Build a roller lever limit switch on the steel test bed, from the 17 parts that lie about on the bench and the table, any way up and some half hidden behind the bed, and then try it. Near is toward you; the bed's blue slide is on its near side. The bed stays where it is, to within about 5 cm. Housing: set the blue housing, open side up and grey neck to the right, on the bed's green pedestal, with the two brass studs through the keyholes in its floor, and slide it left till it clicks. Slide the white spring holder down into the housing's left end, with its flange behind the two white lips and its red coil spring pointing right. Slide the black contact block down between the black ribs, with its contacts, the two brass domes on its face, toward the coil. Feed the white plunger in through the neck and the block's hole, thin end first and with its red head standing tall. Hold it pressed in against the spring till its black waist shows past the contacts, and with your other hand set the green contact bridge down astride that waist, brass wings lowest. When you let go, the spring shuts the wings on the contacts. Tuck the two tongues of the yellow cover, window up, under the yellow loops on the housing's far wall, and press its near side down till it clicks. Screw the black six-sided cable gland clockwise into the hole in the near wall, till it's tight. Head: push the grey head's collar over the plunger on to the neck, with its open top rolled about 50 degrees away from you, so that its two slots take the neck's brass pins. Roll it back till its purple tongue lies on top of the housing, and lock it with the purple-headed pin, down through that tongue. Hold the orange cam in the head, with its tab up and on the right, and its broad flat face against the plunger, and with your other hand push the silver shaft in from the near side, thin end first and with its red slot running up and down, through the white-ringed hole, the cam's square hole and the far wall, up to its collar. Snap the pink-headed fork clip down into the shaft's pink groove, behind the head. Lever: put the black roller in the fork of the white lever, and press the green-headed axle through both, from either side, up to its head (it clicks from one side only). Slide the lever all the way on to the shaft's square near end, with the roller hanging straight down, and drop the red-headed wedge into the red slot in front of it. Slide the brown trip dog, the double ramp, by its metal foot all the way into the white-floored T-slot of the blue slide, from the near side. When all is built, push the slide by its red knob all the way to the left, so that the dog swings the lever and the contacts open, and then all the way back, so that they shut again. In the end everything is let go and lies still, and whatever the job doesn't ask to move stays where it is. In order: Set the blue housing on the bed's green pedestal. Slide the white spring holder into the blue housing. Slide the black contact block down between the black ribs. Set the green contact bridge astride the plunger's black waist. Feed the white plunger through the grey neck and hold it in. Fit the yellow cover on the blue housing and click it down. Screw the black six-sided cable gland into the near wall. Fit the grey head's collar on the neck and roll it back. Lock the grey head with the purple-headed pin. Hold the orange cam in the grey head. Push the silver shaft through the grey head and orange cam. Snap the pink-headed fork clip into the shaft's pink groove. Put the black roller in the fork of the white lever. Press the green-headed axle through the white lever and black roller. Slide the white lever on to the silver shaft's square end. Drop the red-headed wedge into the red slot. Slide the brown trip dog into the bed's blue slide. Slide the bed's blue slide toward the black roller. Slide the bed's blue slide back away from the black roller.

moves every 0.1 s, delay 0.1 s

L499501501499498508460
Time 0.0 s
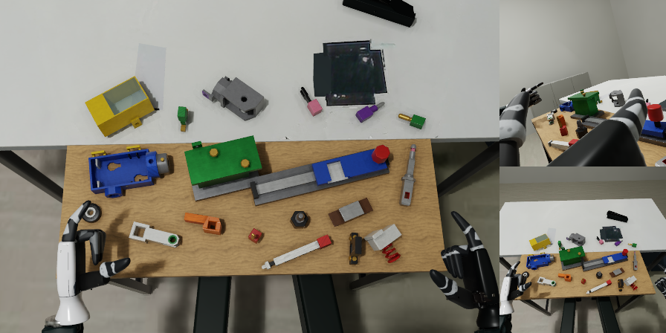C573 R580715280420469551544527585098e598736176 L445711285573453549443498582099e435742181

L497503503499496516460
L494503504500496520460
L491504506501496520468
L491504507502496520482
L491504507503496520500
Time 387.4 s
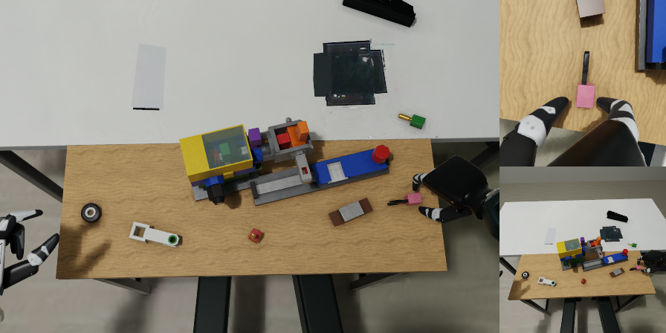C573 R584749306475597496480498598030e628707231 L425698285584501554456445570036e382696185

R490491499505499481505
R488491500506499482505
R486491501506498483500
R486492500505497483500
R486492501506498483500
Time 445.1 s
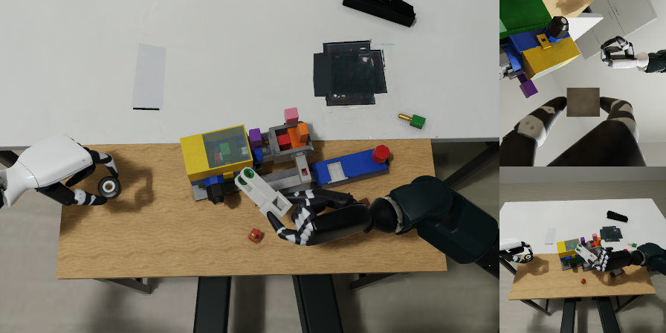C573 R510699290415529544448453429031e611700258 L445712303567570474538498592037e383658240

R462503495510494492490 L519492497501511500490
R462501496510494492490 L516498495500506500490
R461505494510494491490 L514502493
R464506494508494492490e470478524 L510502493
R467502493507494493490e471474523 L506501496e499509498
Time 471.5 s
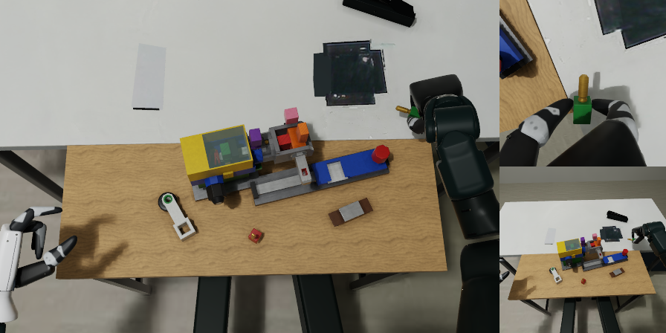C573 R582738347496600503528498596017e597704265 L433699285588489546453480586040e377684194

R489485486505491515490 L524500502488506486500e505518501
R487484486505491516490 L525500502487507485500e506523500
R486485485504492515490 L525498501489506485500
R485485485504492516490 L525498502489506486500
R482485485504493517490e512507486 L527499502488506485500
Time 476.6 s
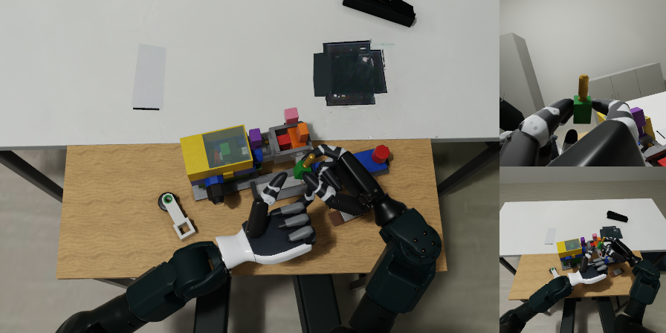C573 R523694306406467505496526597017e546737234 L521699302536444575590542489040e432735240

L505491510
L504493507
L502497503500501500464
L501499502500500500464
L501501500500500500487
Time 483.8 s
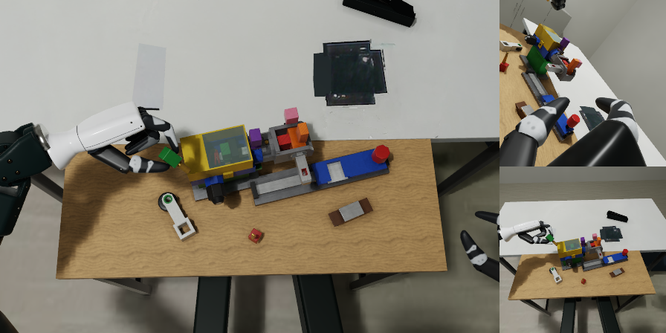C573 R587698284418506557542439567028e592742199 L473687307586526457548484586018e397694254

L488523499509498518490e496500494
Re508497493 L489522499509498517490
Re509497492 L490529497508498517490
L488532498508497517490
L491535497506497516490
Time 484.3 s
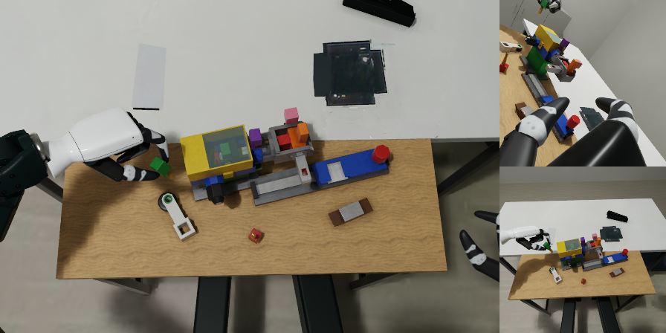C573 R587698284418506557542439567028e593742198 L468701307574559467550485585018e394692251

L493536497505497515490
L495529497504498511490
L496529496503498509490e500511492
Re508497493 L496533498503497510490e501514492
Re509496493 L498535497503497509490
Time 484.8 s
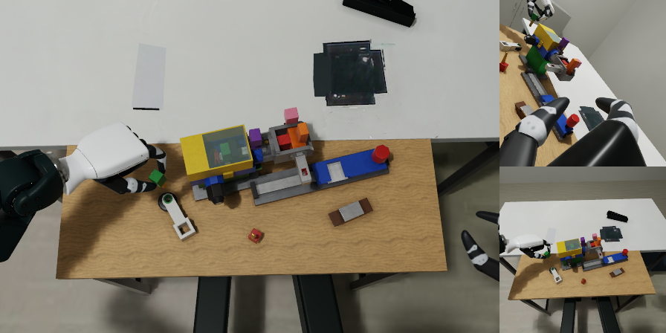C573 R587697284418505557543439567028e594741197 L464717307559578477548489587018e393694247

L502523496502499505490
L502519496500500503490
L501518498501499503490
L501518499501499503490
L502516497500500503490
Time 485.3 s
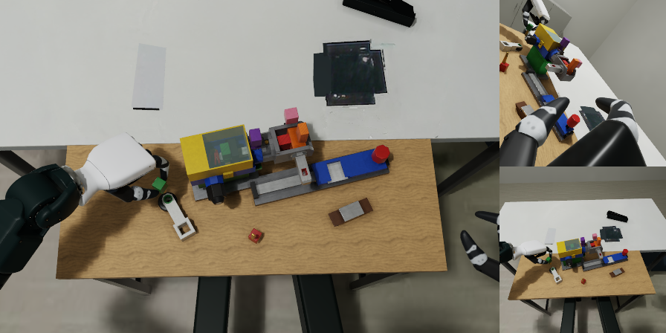C573 R587698284418506557543439567028e596741196 L463728307551584482547491588018e393699245

Re508496494 L502510498
Re509496493 L502507499
L501507500
L501509500501500500490
L501509499
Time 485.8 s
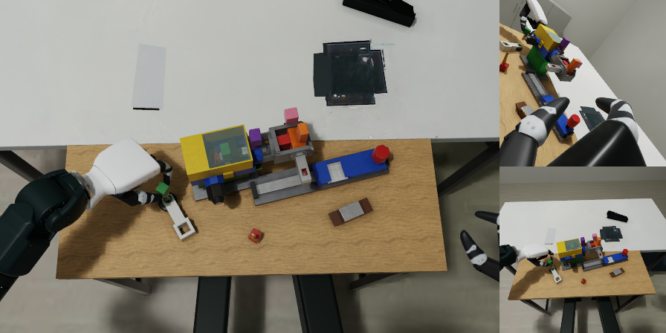C573 R587698284418506557542439567028e598740194 L464733307549585482547492588018e394701245

L501508498
L501507499
Re507497495 L500504500
Re506497495 Le498496501
Le498495501
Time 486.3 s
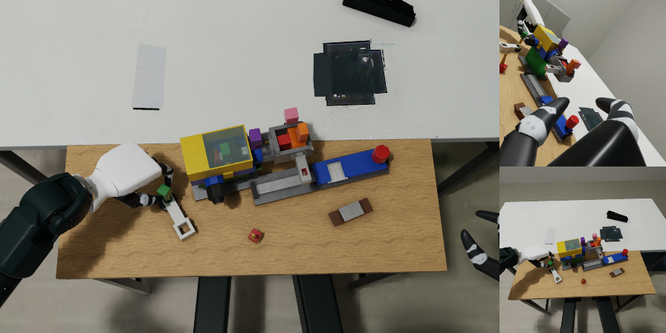C573 R587698284418505557543439567028e599739194 L464736306549586483547491588018e395702244

hold
L500498501
L500498501
L500498500
hold
hold
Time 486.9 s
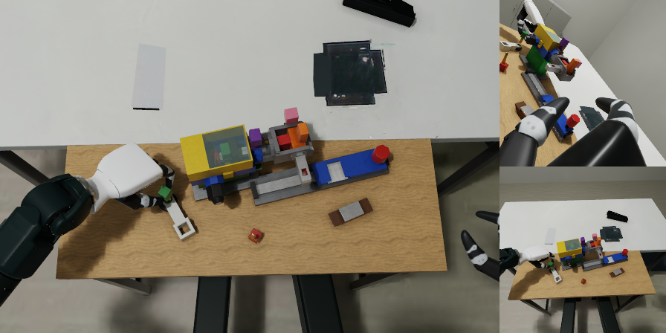C573 R587698284418506557543439567028e600739193 L464737306548586482547491588018e394702244

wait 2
L500503500500499500490
L499506501
L498508501499498500490
L497507500
L499506499
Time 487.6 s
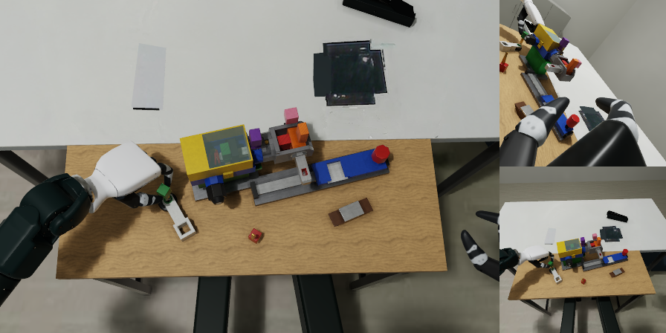C573 R587698284418506557543439567028e600739193 L463737307550585483546491589018e394702244

L500504500
L500503500
L500502500
L500502500
L501502499
hold
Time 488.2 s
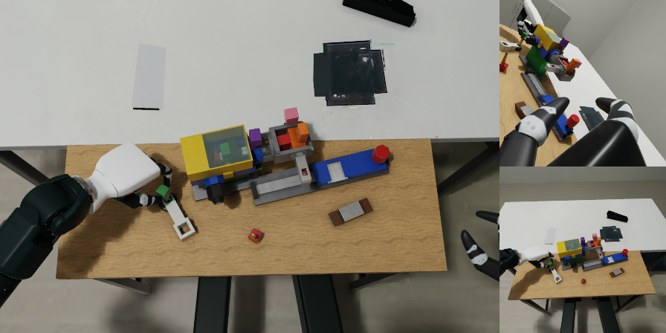C573 R587698284418506557543439567028e600739193 L463738307550585483545491589018e394702244

hold
hold
hold
L500502499
L500505498500500499490
L500505498
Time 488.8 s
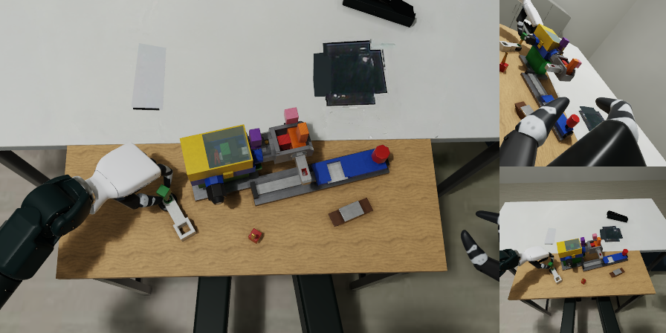C573 R587698284418506557543439567028e600739193 L463739307550585483545491589018e394702243

L500505498
L500504499
L500504500
L501504500
L501504500
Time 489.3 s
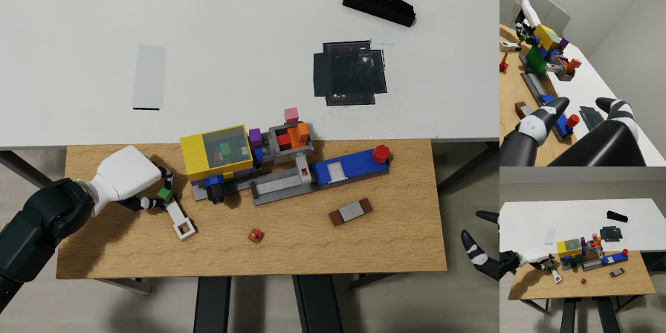C573 R587698284418506557543439567028e600739193 L463741306550585483545491589018e394704242

L500504499
L500504499e497496500
L499503499e497496500
L498504498
L498502500
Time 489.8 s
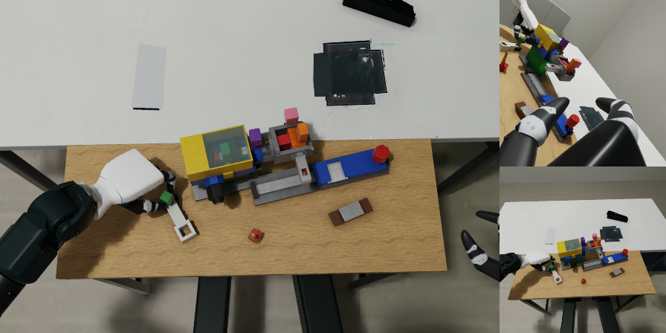C573 R587698284418506557543439567028e600739193 L464744305550585482545492589018e394704242

L499502500
L498504500
L498506500
L499508500
L500509500
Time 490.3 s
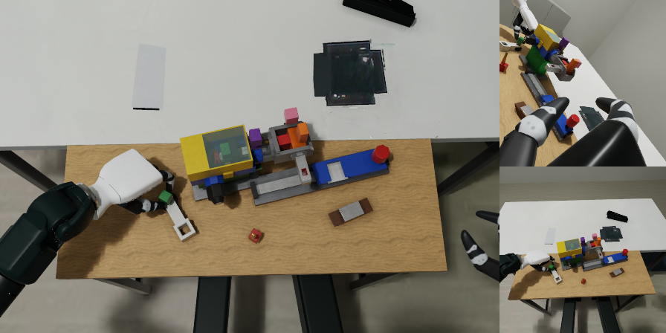C573 R587698284418506557543439567028e600739193 L463745306550585483545491589018e394704242

L500507500
L500505499e498496501
L500505499e498495501
L498506499
L498506499
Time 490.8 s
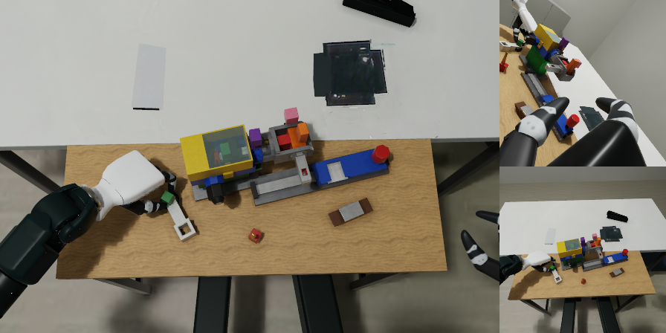C573 R587698284418506557543439567028e600739193 L464747306551585484545490589018e394704242

L497507498
L497508497
L496509497
L495510496497500501490
L494511495496500502490
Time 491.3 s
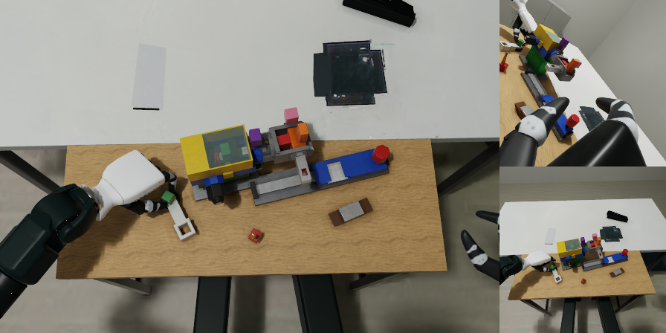C573 R587698284418506557543439567028e600739193 L464747306552584484545488588018e394704242

L494511495496499502490e498495501
L494511495496499503490e498495501
L494511495496499503490
L494510495497499503490
L494510495497499502490
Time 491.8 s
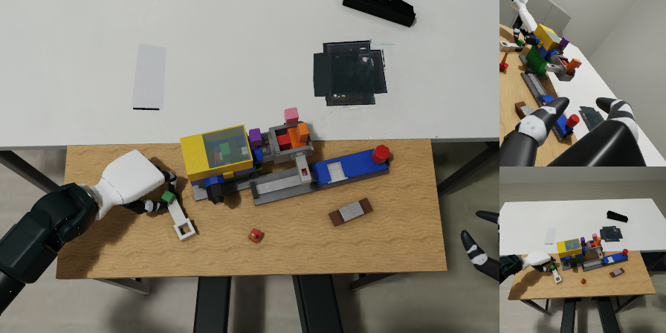C573 R587698284418506557543439567028e600739193 L464747306552584484546489588018e394703243

L495511495497499502490
L495511495497499502490
L494511495497499502490
L495508496497499502490
L495506498498500502490
L495507497498500502529
L495507497497499502529
L496507497497499502518
L498502499499499501505
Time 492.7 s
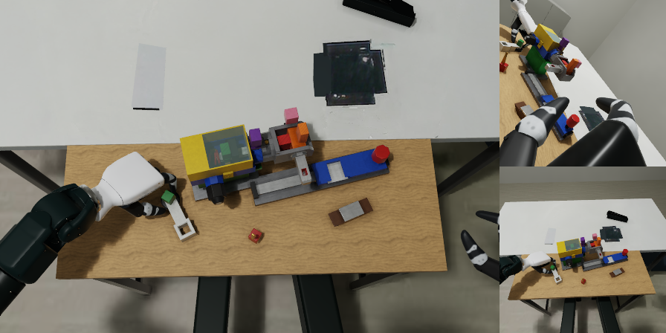C573 R587698284418506557543439567028e600739193 L463749305551584482546491589034e394703242

hold
hold
hold
hold
hold
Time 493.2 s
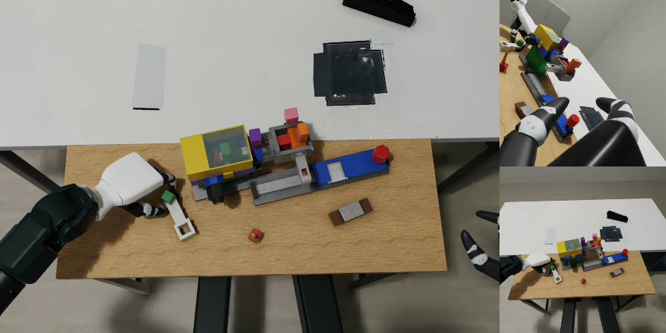C573 R587698284418506557543439567028e600739193 L463749306550585482545492589034e394703242

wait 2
L494490502
L488481504
L488479504503505503500
L493479504507509505500
L500486499509512507500
L503491496510513508500
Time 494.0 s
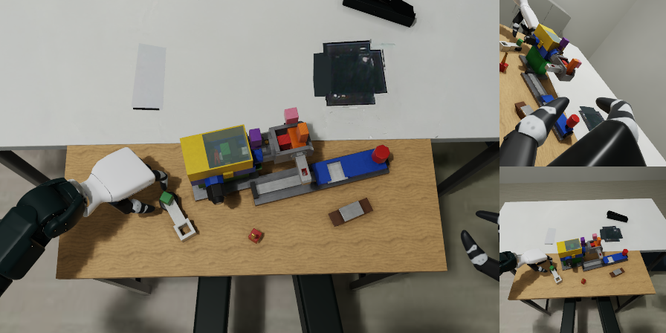C573 R587698284418506557543439567028e600739193 L459743306545588482552491585035e392698243

L507495493510514508500
L509496492510514508500e497484507
L511497490510515508500e497482508
L509498490510515510500
L510498490509514509500
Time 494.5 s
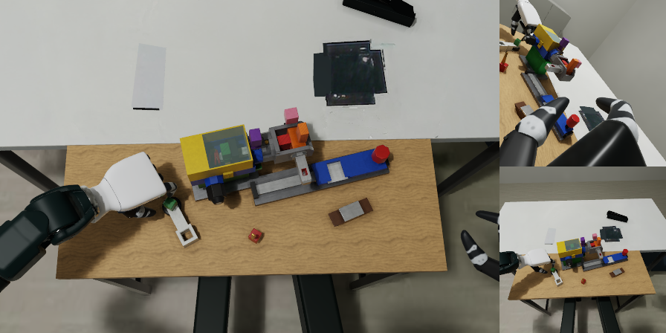C573 R587698284418506557543439567028e600739193 L461742302527596490571487569035e390692245

L511499489509515508500
L510501491509514508500e501487509
L509501493508513507500e501484510
L507502493505510506500
L504503496503506503500
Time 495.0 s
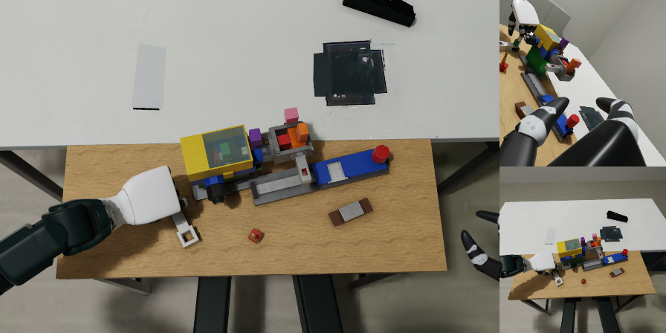C573 R587698284418506557543439567028e600739193 L464743298512599500585489551035e391688248

L504505499502504502500
L504506500502504501500e502490507
L504506499502504501500e502487508
L501502501502502501500
L500499502
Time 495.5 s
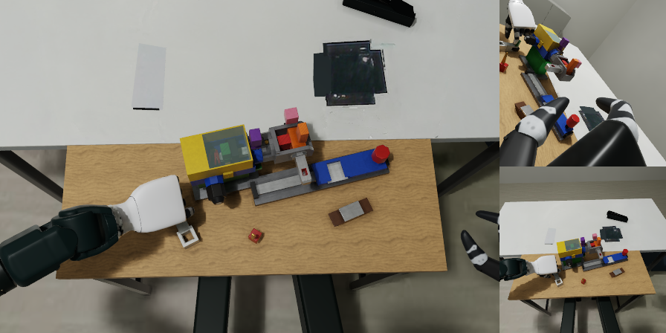C573 R587698284418506557543439567028e600739193 L465746297509600502589491545035e391685251

L501498502
L501498501
L501498501
L501498501
L501499501
hold
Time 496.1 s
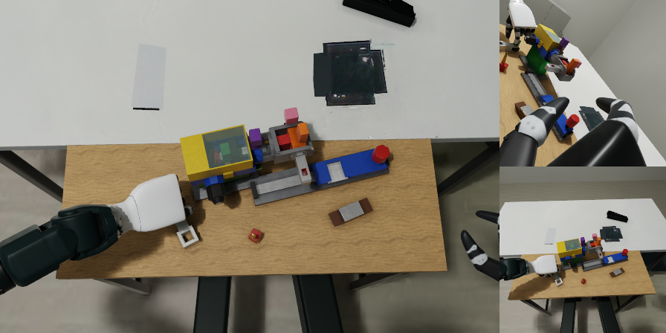C573 R587698284418506557543439567028e600739193 L465746297509600503589490545035e391685251

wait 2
L503495495
L506490488
L505495490
L504502494e500495502
L502507498500500500500e501496504
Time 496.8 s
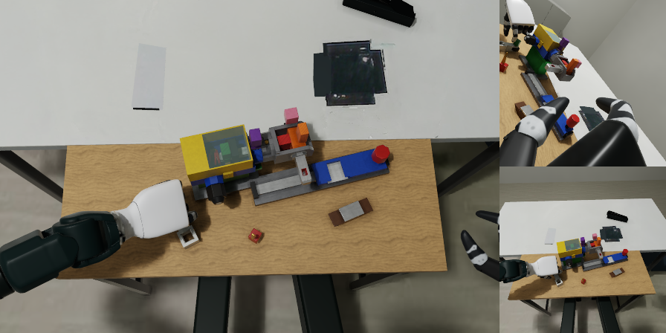C573 R587698284418506557543439567028e600739193 L467744294509599504589490544035e391684250

L501505498
L500502499
hold
hold
L500507501
L501512501
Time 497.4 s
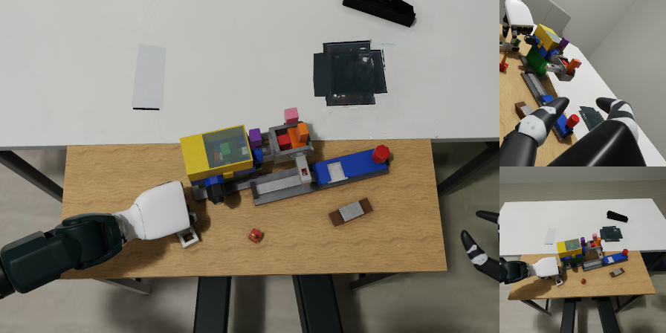C573 R587698284418506557543439567028e600739193 L468745294509599505589490544035e391683251

L502513501
L502510498
L502508499
L501508499e502499503
L501510499e502499504
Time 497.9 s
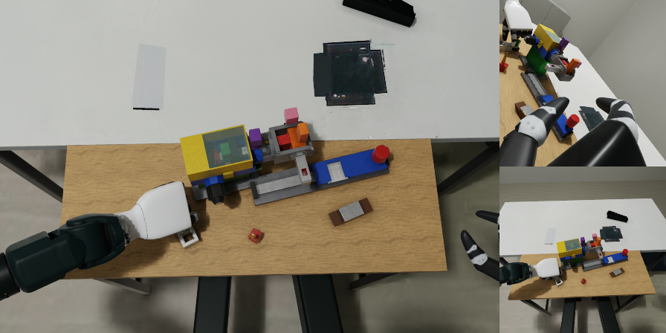C573 R587698284418506557543439567028e600739193 L468749295509599505589489544035e392685252

L501509499
L502507501
L502506500
L502504500500500499462
L501503499499500499462
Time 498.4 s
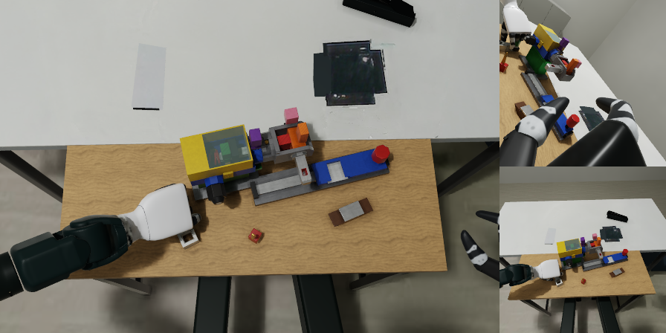C573 R587698284418506557543439567029e600739193 L468752295509599505589489544028e393685252

L500503499499500500485
L500502499499500500484
L500502499499500500484
L500502499
L500502499
L500502499
L500502499
L500502499
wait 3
R496499500507501496519 L500489498
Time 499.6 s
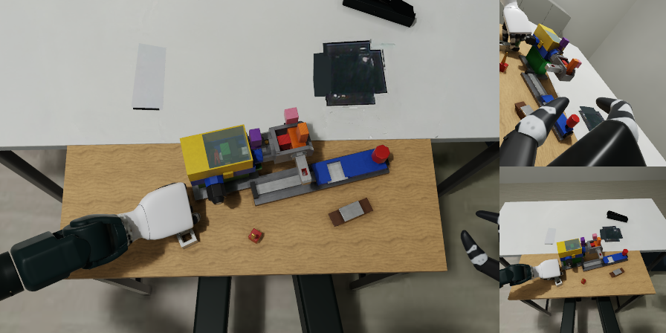C573 R587698284418506557543439567029e600739193 L468752295510599505589489544021e393686253

R493498501514501492519 L500476499
R490498502515500492511 L497464499499499500490
R493502499510500487500e560459491 L494456505
R497500499509501487500 L491454506502498499490
R491498501510500490500 L490455505500497498490
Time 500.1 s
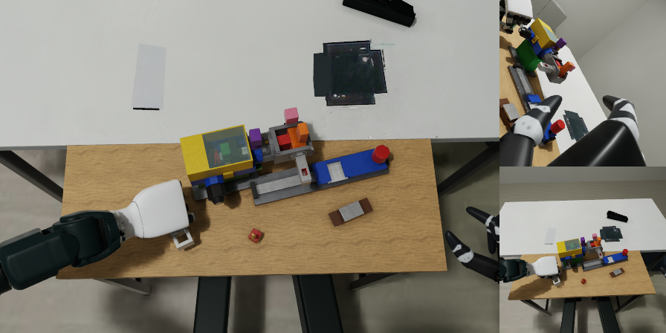C573 R582697285420503559536423552044e615729190 L467742293510600501588491546021e391678252

R488498502510500492500e512491511 L490455505500497498490
R487495503511500492500 L490455507500497499490
R492495503508500495500 L493468505
R490495503508500496500 L494467506501497499490
R486496502510500495500e508494512 L494463503497496498490
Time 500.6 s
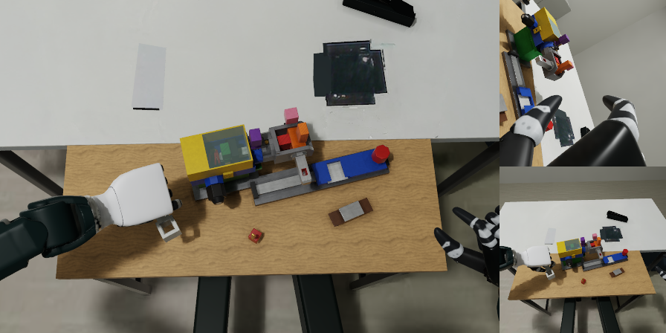C573 R577696285420504560526412540044e619726193 L463726295512599498586490550021e388668249

R483495502511499494500e509492515 L493456506498495497490e497469493
R491495503507500494500 L494467508501496498490e498476495
R492493504508501495500 L494467507500496499490
R486495503511500494500e506495515 L496463504495494497490
R484494504512500495500e507493518 L495457507495493496490
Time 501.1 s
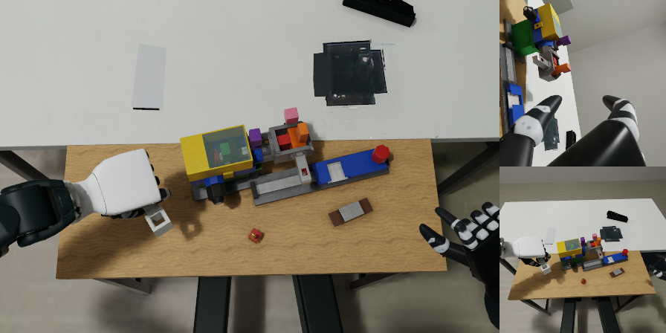C573 R570696286421503561516405526044e621725198 L461711294517598490582492557021e387658247

R490495504508500495500 L496467509499495497490
R489492504510501494500 L499468508497494496490
R482494504513501492500e503496519 L501464505492491494490
R483493503511500495500e505493519 L500467508495493495490
R481492504513499492500 L503468510494492494490
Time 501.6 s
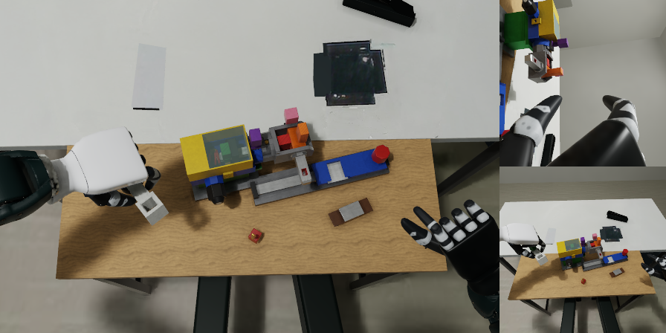C573 R562695287421501562506401510044e622724205 L460696297526594480573494568021e388651247

R478490506517501490500 L507469508490490492490
R472490506518500490500 L511472510488489491490
R470489506518500491500e491502529 L513477510488490491490
R470489506518500491500e491500530 L516484510488491490490e508506515
R471488506519499491500 L518488509487492489490e508510515
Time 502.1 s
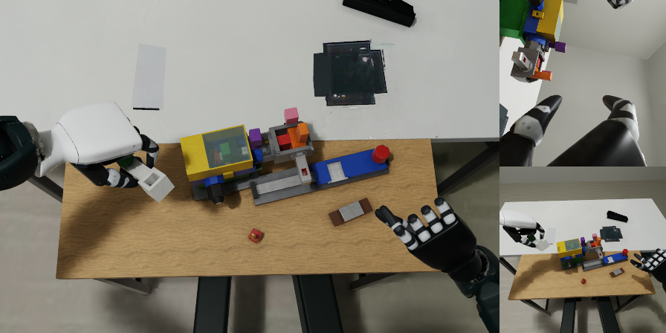C573 R552694288422500563489402487044e620724214 L464685300541585468561499579021e390648250

R471487507519499491500 L521495507486493488490
R469488507519500491500 L522500507486493488490
R469488506519500491500 L525504507486494488490
R469488506518500492500 L528507507486494487490
R470487506518499492500 L531512506486495487490
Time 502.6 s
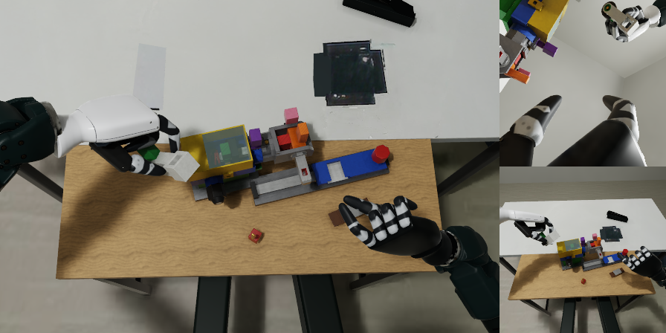C573 R536692291422497562468416456044e615724228 L475683304563564456551510586021e395654258

R470488506517499491500 L533516504486497487490
R480489504512499495500 L523511502491498491490
R482489504511500496500 L523513501492499493490
R480492506513501494500 L527514502492498491490
R480494504511500494500 L528514501493499492490e513526512
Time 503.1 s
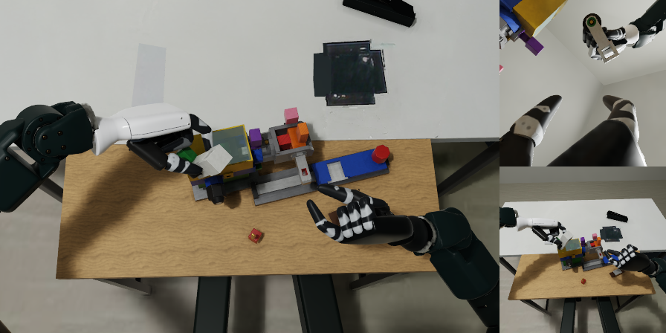C573 R525690293421493561458434438044e610722238 L487690307574544449548517586021e400663264

R478490506513500493500e493487525 L516509498496500496490e508518506
R473491507516500491500e492484528 L505501499
R472488509518500490500 L500497500
R474486509517501491500 L500497500
R482488506512500495500 L499497500
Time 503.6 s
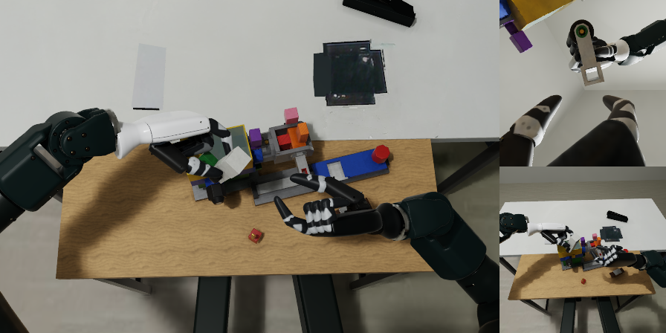C573 R514689296420492560448458425044e606717249 L493694306577536447549520585021e403669267

R484490504510499496500 L499496501
R485494506510500495500 L499497501
R484494504510500495500e495484517
R488493503508499496500e498484515
R492493505506500497500
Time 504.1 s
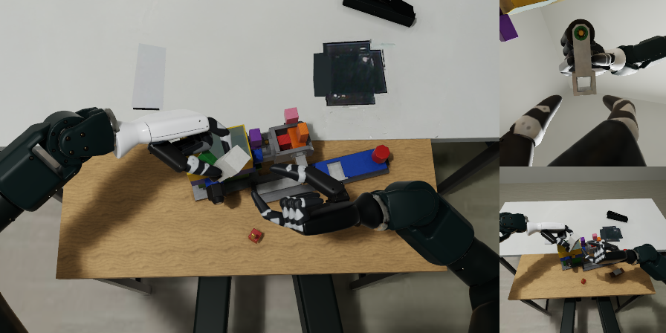C573 R506688297419491558446475420044e603712256 L493693306577537448549519585021e403669267

R495493507504501499500
R493495505503500499500
R492496505503500499500
R492496504503500499500
R494497503e499492507
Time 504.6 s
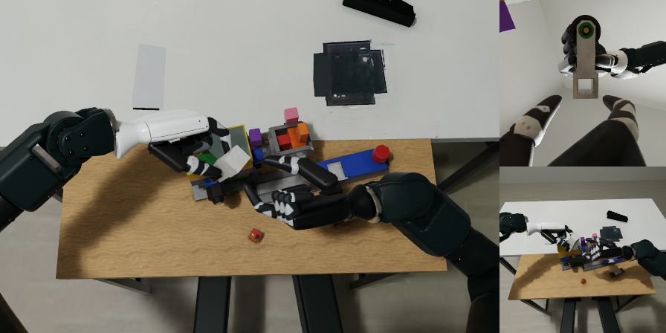C573 R504686300419490558444481419044e601709260 L493693306577537448549519585021e403669267

R496497501e501493505
R499496502
R501496502
R501497502
R501497502
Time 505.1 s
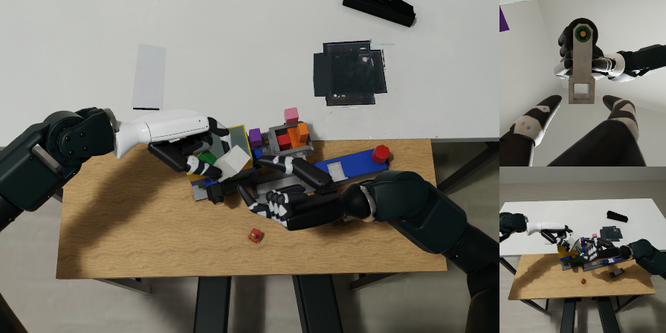C573 R502686300418490557445483418044e601707261 L493693306577537448549519585021e403669267

R500498501
hold
hold
hold
R494501504
R490502506
